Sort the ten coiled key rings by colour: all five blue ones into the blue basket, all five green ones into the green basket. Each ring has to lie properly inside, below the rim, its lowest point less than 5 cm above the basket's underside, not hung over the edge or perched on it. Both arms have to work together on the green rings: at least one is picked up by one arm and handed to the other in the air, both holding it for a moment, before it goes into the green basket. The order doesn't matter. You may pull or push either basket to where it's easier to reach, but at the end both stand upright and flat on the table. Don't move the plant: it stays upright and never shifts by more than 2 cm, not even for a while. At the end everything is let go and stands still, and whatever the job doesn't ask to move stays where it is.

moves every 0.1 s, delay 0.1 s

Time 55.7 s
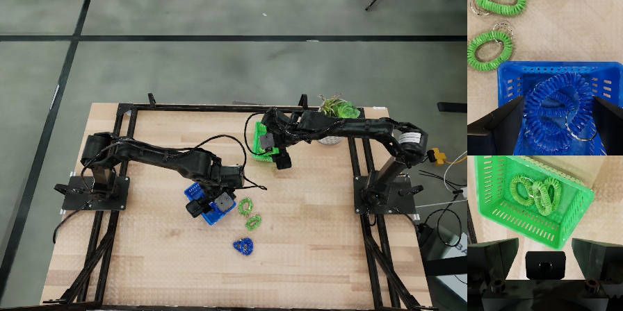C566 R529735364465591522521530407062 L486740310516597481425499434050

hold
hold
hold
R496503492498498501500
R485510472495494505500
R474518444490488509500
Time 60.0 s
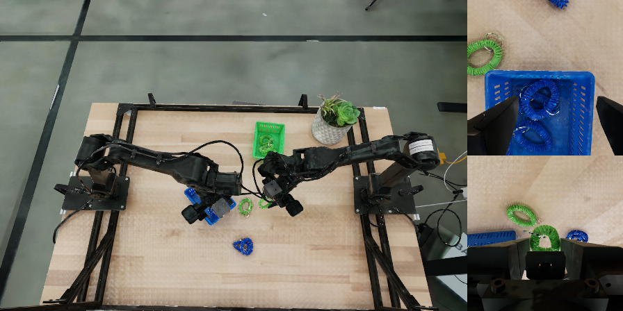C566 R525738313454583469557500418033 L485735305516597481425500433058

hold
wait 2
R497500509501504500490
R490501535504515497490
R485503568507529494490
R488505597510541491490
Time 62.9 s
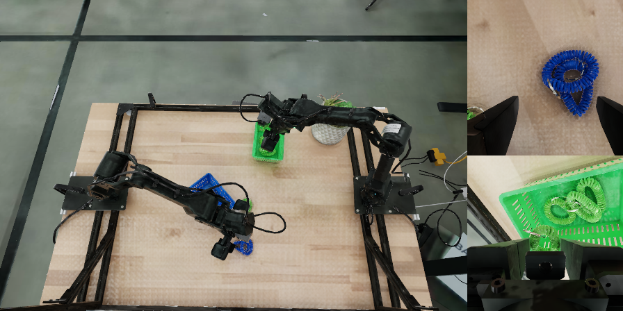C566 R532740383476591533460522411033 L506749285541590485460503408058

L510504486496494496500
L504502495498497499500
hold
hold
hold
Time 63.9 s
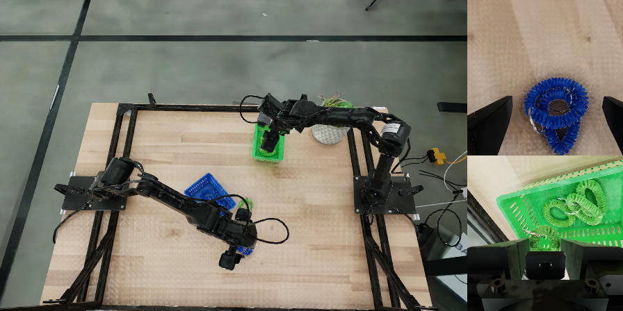C566 R532743383476591533460522411033 L511753280546588485469500405068

R501514499 L503508499
R501513499 L501509500
R500513500 L501509500
R500513500 L500510500
R500512500 L500510500
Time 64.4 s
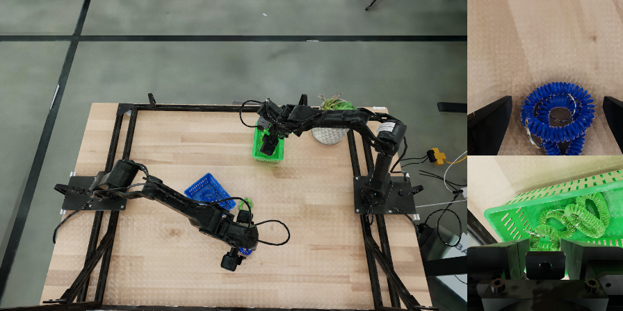C566 R532750383476591533460522411033 L512757279546588485469500405068

R500511500 L500510501
R501507500500500500514 L500507501500500500460
R501503500500500500509 L500503501500500500460
R500500500500500500508 L499502500501500500460
L498502500500500501460
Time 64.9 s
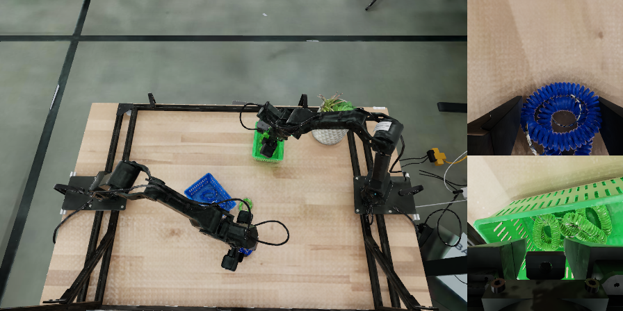C566 R532753383476591533460522411042 L512759280547587485469500405052

R500488500 L497488502500500501460
R501477500 L495473504500500500460
R498470495 L489463513
R497471489 L482462521
R495471485500500500520 L477465526
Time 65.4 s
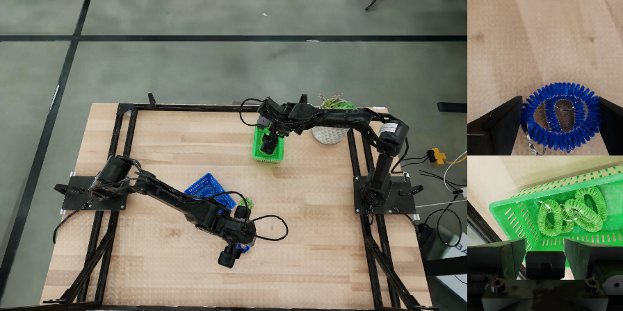C566 R532743381476591533461522411042 L508747284546587485469500405052

R496471485500500500520 L477464526
R498483491500500500512 L486478516
R499494497 L495493505
hold
hold
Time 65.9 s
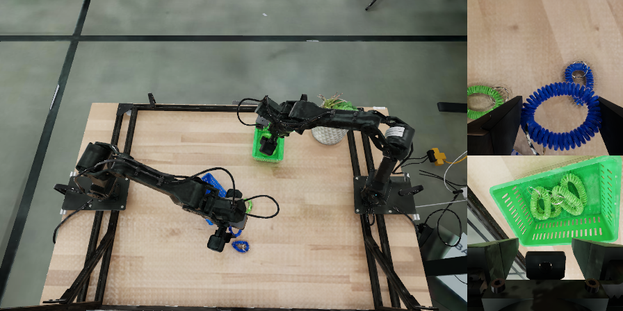C566 R530736377476591533461522411061 L503738291546587485468500405052

hold
hold
L493502510503497503490
L477506535507490510490
L455510560512483517490
L440509573515479520490
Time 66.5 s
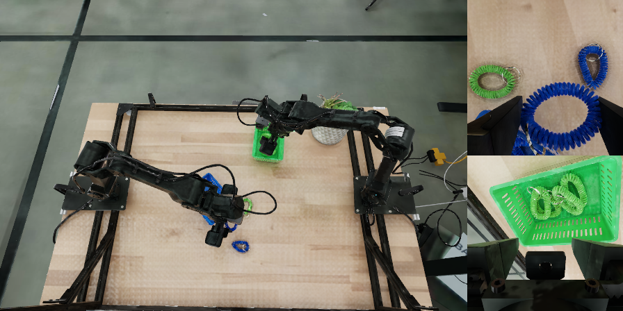C566 R530736377476591533461522411061 L494740303536593498480505402052

L438505565515481519490
L456501542510487513490
L480500518505494506490
L496499504
hold
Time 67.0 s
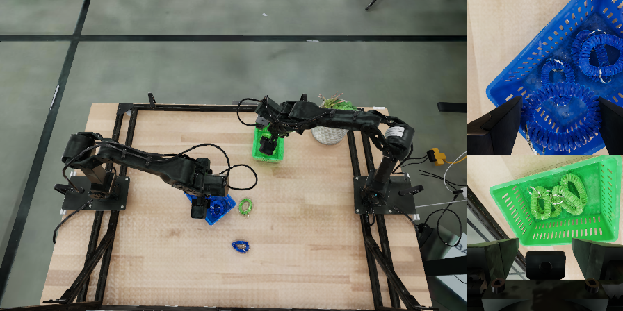C566 R530736377476591533461522411061 L477740322517597518496519402052

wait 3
R496502494499497500500
R486508478497486500500
R474515455493472501500
R468521433491460501500
R467522418490453502500
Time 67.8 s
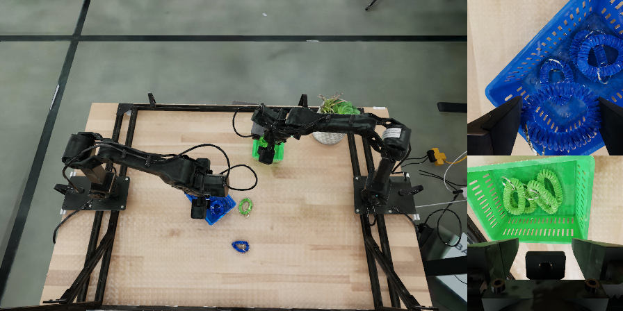C566 R522741362467593516491514401061 L477740322517597518496519402052

R473521410490450504500
R482517411490451506500
R490513419490456506500
R496509436492466506500
R500505460495479504500
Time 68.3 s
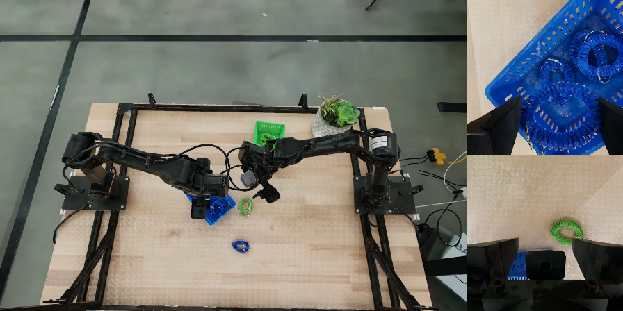C566 R512749322464588471563500423061 L477740322517597518496519402052

R501502484498492502500
R500500497
hold
hold
hold
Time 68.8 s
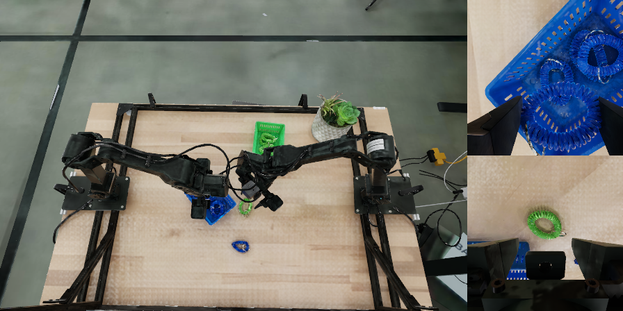C566 R512750318464587467568500427061 L477740322517597518496519402052

R498504498499497501506 L499504502
R497508497498495502506 L498508506
R496510496497493503500 L498512505
R496510496497493503500 L499514502
R497511496497494503500 L500515500
R497511496497494503500 L500514500
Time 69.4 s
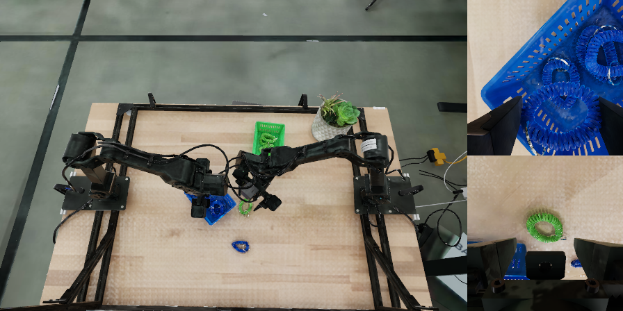C566 R511754317464584460574500433067 L476745323517597518497519402052

R498511497498496501500 L500514500
R497511498 L500514500
R498511499 L500513500
R499511498 L500511500
R500506500500500500460 L499507500500501500514
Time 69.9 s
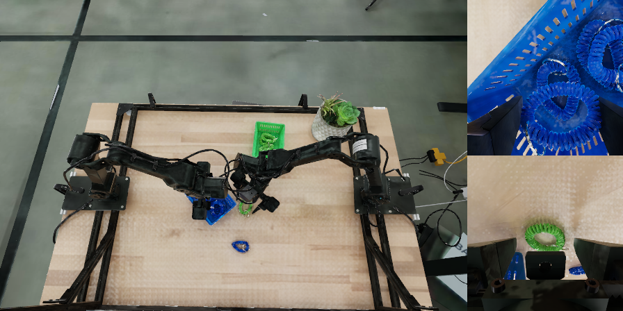C566 R509759316464583456577500437067 L476751324517597518497519402052

R501503500500500500460 L499503500500501500509
R501502500500500500460 L500501500500500500507
R501502500500500500460
R501502500500500499460
R502503499500500499460
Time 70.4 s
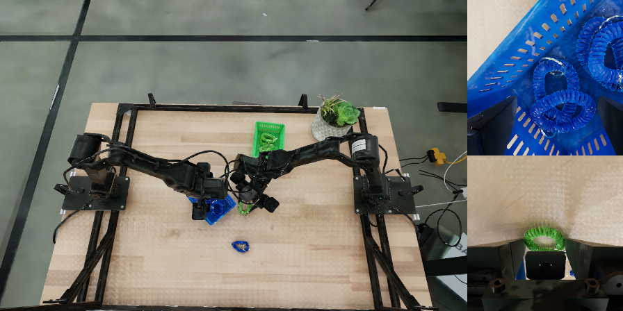C566 R509760316463582456577501436045 L476752324517597518496519402061

R505486509 L500489500
R510471518 L499477500
R511461524 L503470495
R511460523 L504471490
R510460523 L506471486
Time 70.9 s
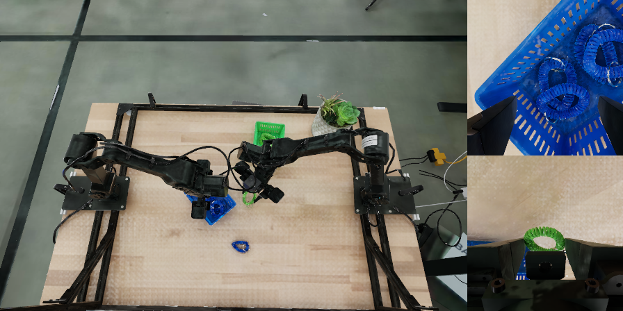C566 R513747324464583456577499436045 L477743321517597518496519402061

R510460522 L506471485
R505475513 L504482491
R501491504 L501494497
hold
hold
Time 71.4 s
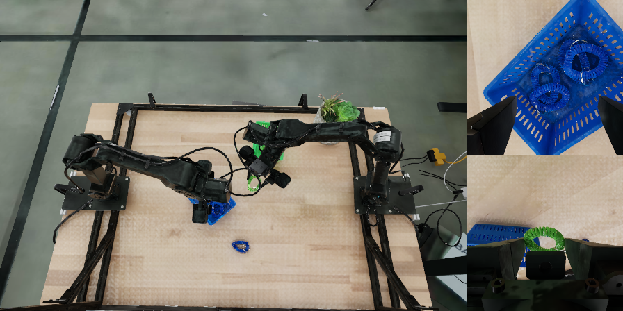C566 R516737329464582456577500437045 L479735318517597518496519402061

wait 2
R500500511501505499490
R501503541501519494490
R506506576500535490490
R516508600499547488490
R527508603499549488490
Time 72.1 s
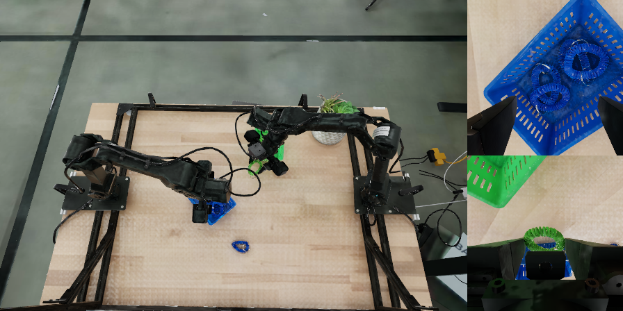C566 R519739355459587473545493411045 L479735318517597518496519402061

R531506587499543490490
R524503557499529494490
R511502523499512497490
R502500504
hold
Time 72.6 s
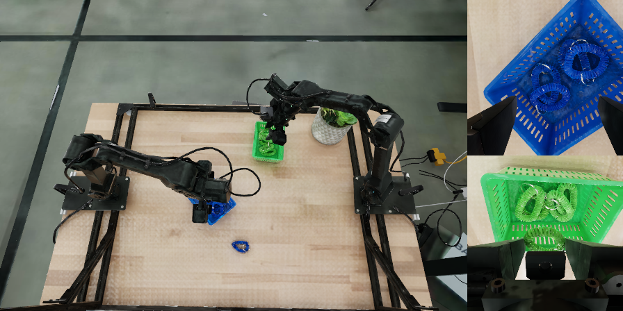C566 R529741379461591489502489401045 L479735318517597518496519402061

hold
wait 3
L508502493498501500500
L527508475495503498500
L547516450492506496500
L556525430489508495500
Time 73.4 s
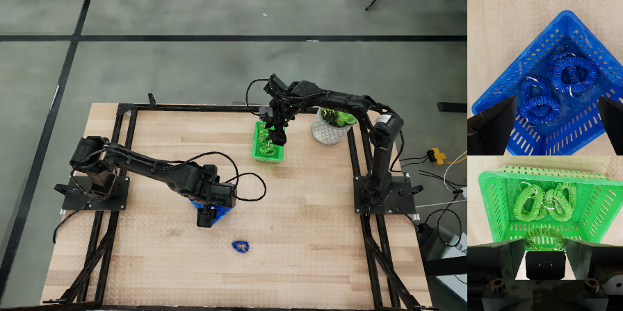C566 R529741379461591489502489401045 L485738312519597514494516401061

L553531422488508496500
L541530429490507498500
L524521452494505499500
L509509479497502499500
L503501496
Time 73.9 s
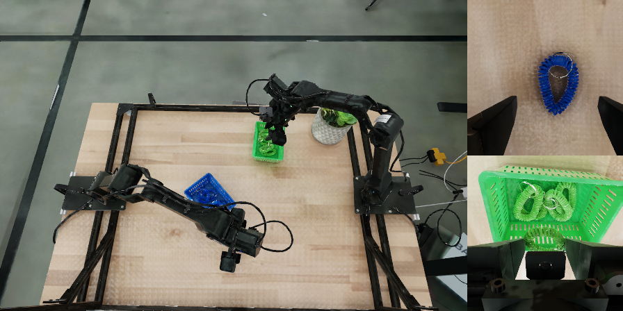C566 R529741379461591489502489401045 L504751281523597497483501401061

hold
hold
hold
hold
R500505501 L502504500500500500485
R500511500 L504508500500500500485
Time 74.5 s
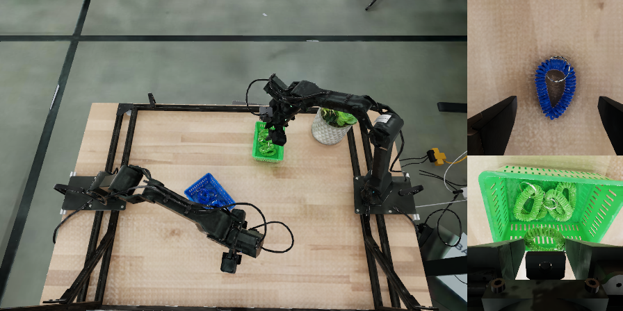C566 R529741379461591489502489401045 L504752280524597497483501401055

R500514500 L504511499500500500491
R500514500 L504511499
R500513500 L504511499
R500513500 L503512499
R500512500 L501511499
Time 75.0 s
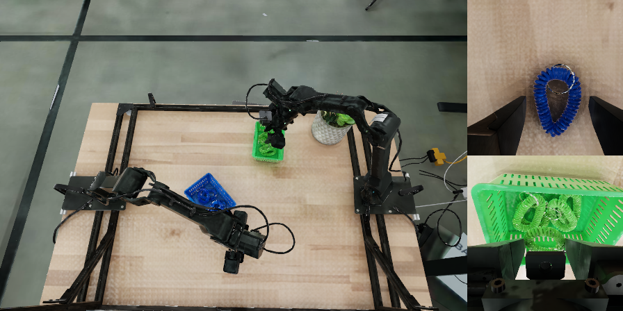C566 R529748379461591489502489401045 L506757280524597497484501401046

R500511500 L500511500
R500507499500500500514 L500507500500501500460
R500503499500500500509 L500503500500501500460
R500501500500500500507 L499502499500500500464
L499502500500500501464
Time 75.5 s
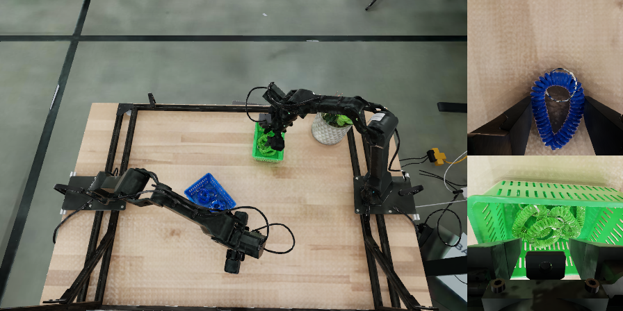C566 R529751379460591489502489401053 L507759280525597497483501401036

R500485504 L498488502500500501464
R500469508 L496473503
R500460516500500500527 L490464513
R502461522500500500527 L485461522
R501462526500500500517 L481464527
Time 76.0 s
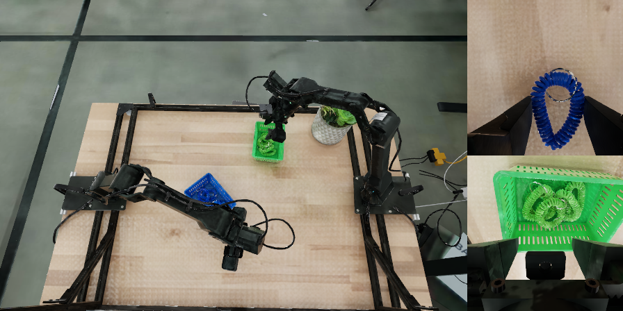C566 R529738385460591489502489401077 L503747285523597496483500401036

R501463526 L481464526
R500477515 L488478515
R500493504 L496492505
hold
hold
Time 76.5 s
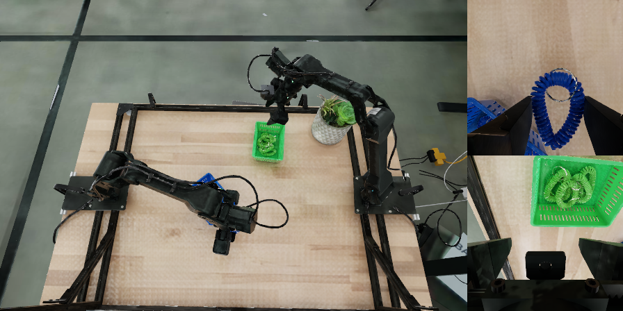C566 R529728391461591489503489401079 L499738291524597496483500401036

hold
hold
L492503520501493503490
L471508561503478511490
L449511588503466517490
L451508573503470515490
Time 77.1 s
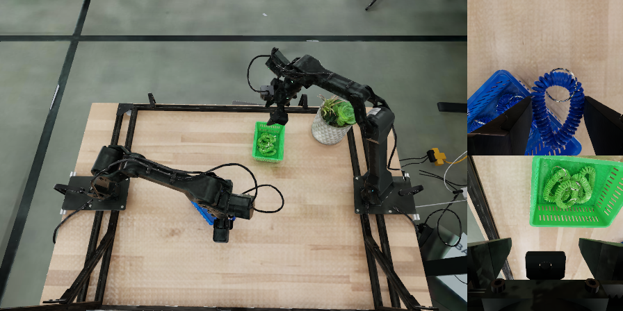C566 R529729391461591489503489401079 L492740306515599502502502400036

L473504533501485508490
L495500505
hold
hold
hold
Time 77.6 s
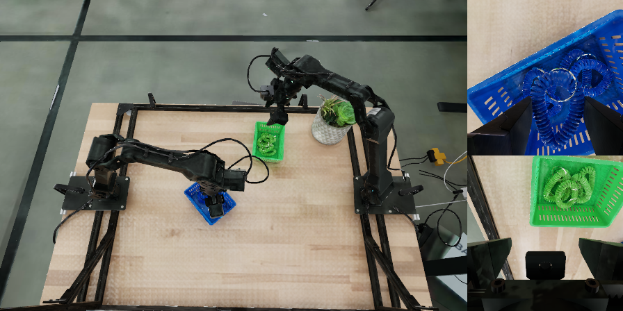C566 R529729391461591489503489401079 L483741320504600506522505403036

hold
L499504498
L497509497
L497513498
L499514500
L500514500
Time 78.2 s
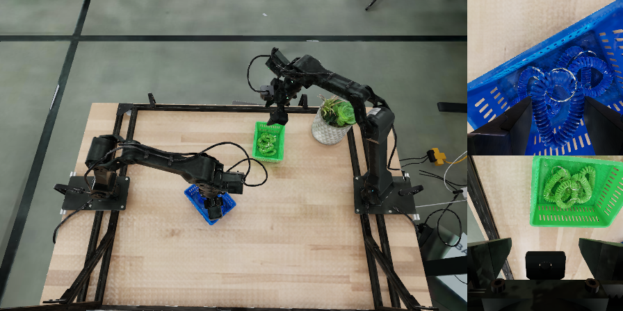C566 R529729391461591489503489401079 L482745319504600506521505402036

L500514500
L500513500
L499512500
L499507500500500500514
L499503500500500500509
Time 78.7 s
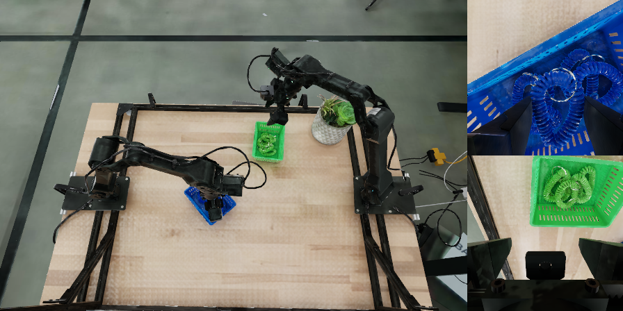C566 R529729391461591489503489401079 L482750319504600506521505402036

L496485504500500500508
L492470508
L485462517500500500535
L478463523500500501535
L476463527500500500523
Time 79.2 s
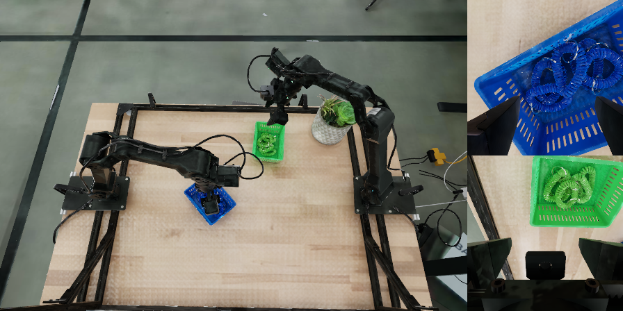C566 R529729391461591489503489401079 L477737325504600506522505403074

L476463526500500500505
L486477516
L495493505
hold
hold
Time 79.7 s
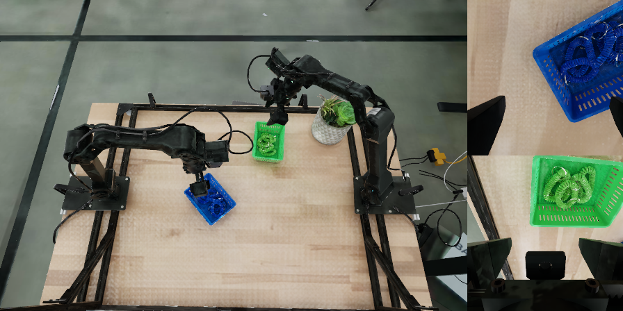C566 R529729391461591489503489401079 L471727332505600506521505402079

hold
hold
hold
hold
hold
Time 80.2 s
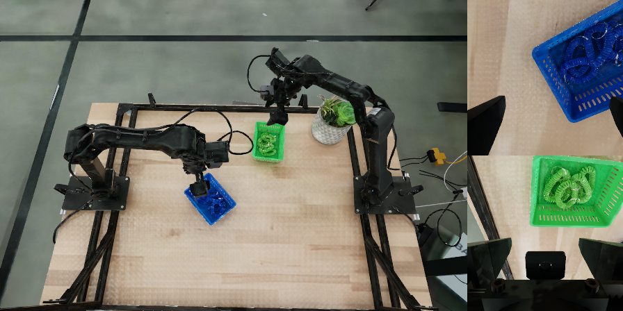C566 R529729391461591489503489401079 L471728332504600506521505402079

hold
hold
hold
hold
hold
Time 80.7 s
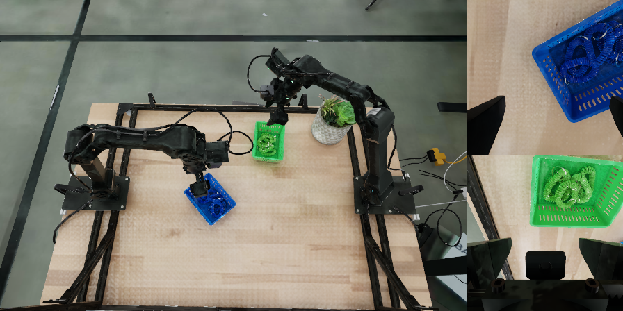C566 R529729391461591489503489401079 L471728332504600506521505402079

hold
hold
hold
hold
hold
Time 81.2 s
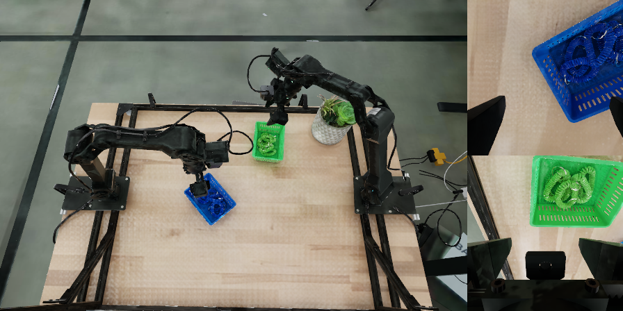C566 R529729391461591489503489401079 L471728332504600506521505402079

done
